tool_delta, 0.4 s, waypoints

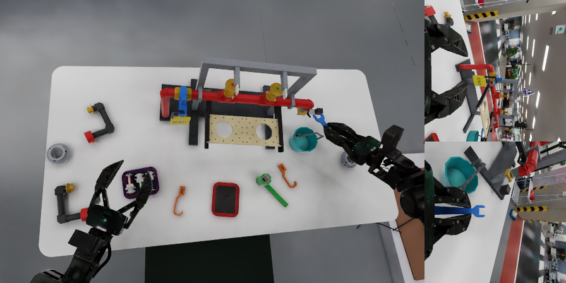R 534 782 279, -46 54 71, 85 3 53, 14. L -86 670 107, 36 10 93, 93 1 -37, 65. Camera 850, 16 95 25, 99 -16 0

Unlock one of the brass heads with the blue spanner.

R458500529501502495486 L500500500500500500501
